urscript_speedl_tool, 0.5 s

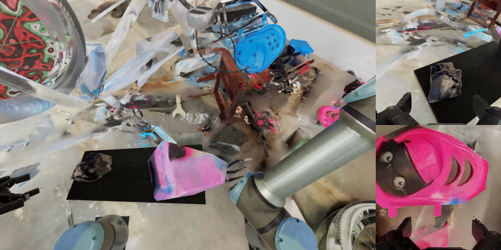R 816 655 484, 6 99 8, -83 1 56, 88. L -556 613 89, 54 64 54, 81 -22 -54, 88. Camera 759, 0 88 47, 100 0 0

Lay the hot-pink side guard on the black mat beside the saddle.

speedl(in_tool([0.001, 0.002, 0.002, -0.01, 0.01, -0.01]), a=5) # right
rq_move(12) # right
speedl(in_tool([0.000, 0.000, 0.000, 0.00, 0.00, 0.00]), a=5) # left
rq_move(0) # left
